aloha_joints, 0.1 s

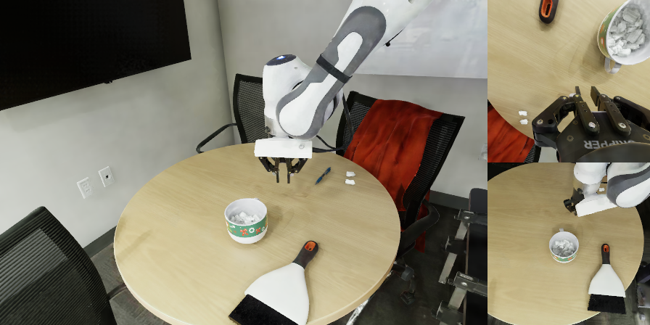R joints 11 36 -13 -110 0 150 66, 644 -32 139, 7 -11 -99, 92 39 2, 26. Camera 311 581 587, 53 -69 -48, -82 -57 -10
[0.189, 0.634, -0.220, -1.916, 0.008, 2.610, 1.159, 0.30]

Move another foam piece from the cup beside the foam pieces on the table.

[0.267, 0.688, -0.250, -1.807, 0.010, 2.510, 1.327, 0.31]
